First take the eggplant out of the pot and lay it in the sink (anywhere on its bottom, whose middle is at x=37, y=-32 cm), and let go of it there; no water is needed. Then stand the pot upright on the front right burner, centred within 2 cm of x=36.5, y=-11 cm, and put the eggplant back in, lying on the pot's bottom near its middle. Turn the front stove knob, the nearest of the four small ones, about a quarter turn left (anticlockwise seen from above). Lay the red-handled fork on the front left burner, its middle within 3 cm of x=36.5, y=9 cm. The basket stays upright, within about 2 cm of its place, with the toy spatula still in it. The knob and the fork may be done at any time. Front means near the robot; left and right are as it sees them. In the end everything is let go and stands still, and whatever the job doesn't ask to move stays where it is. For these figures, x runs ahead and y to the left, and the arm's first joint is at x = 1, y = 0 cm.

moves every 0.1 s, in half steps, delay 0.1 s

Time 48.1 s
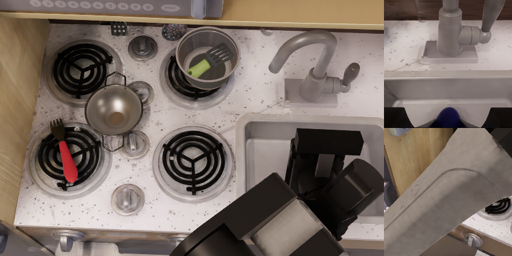C566 R550710331504549587600500495033

R508498506
R506498505
R503498504
R504498502
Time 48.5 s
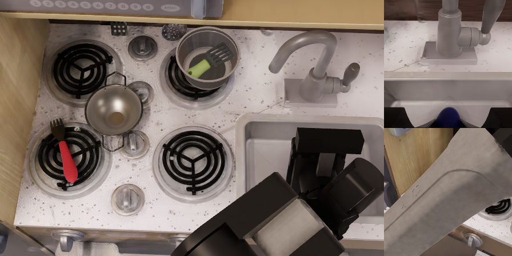C566 R550710331504549587600499496033

hold
hold
hold
R502498501502500501530
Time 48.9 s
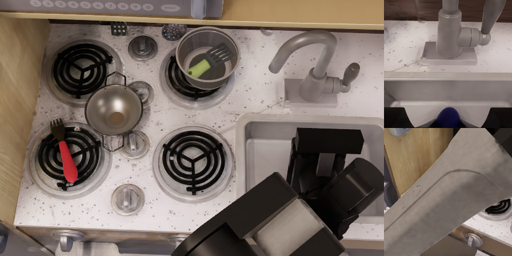C566 R551710332504548587600498496033

R500498500500500500530
R500498500500500500528
R500496500500500500508
hold
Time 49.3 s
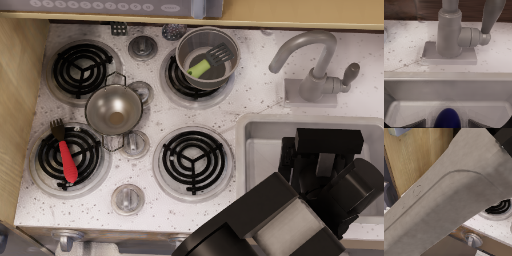C566 R551710332504548587600498496063

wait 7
R492490494498500504500
R484484488497500505500
R470458474492504507500
R457432461489508508500
R423406466486510506500
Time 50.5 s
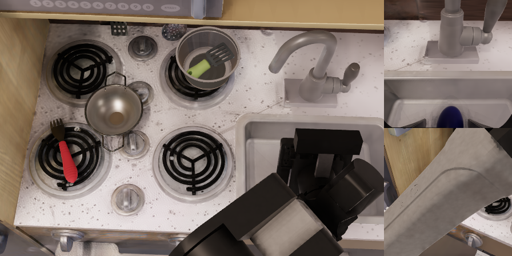C566 R548708330503550587600500496063

R401398480482512505500
R368418488477510506494
R353440485471512508494
R344474468465516512500
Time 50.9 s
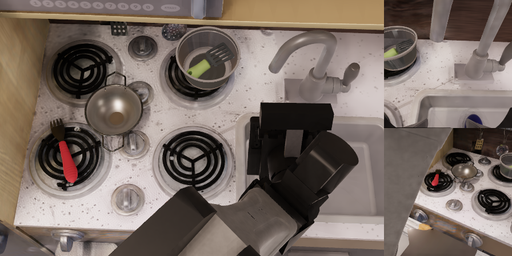C566 R532689331504553585600496498056

R342496453462520514500
R342504449460520514500
R348504452462520510500
R353498459467518508496
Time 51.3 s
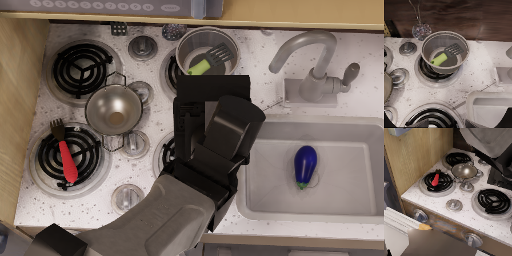C566 R505683331501563578600498500055

R357498460471518506500
R375504469473514505495
R391508477476512504500
R426512497479512501500
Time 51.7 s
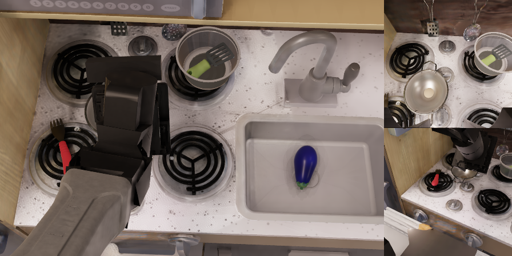C566 R477680331496570571600500505050

R452506521487512500500
R482510527491514500500
R496520516489514499500
R507522499489512499500
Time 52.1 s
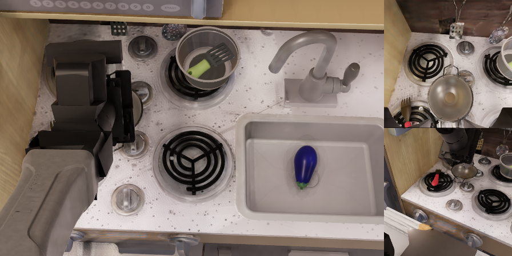C566 R467680335496573568600501505050

R507516495492510498500
R506510492494508499500
R506508492494508499500
R505508494494508499500
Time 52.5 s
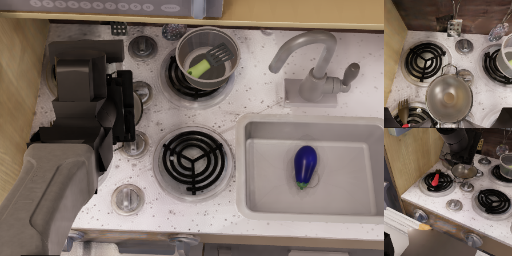C566 R468681335497574567600501504050

R505508494494508499500
R505508494494506499500
R503508495496504500500
R502506496
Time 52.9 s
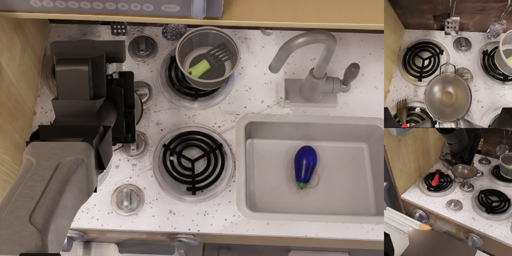C566 R468681335499575566600500501050

hold
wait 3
R501510498498498499500
R501522494494496499500
R504540488489494499500
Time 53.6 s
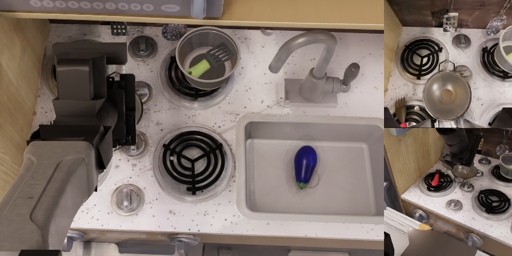C566 R468683334499576564600500500050

R505550485487494500500
R505546485487494500500
R503536486491494500500
R503520490496494500500
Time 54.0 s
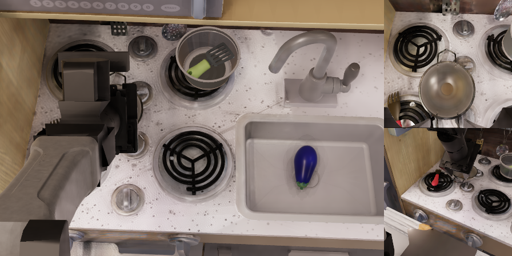C566 R468690332499581559600500501050

R503510495498494499500
R503506495500494500500
R503506495
R503506495
R503506495
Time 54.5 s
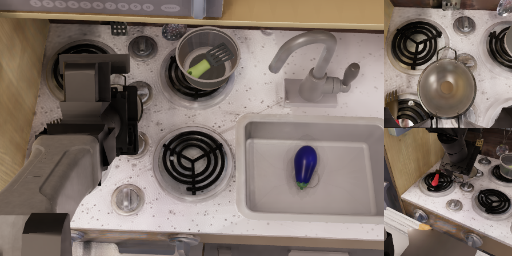C566 R468691332499582558600500501050

R502506496
R500506496
R498506495
R497506496
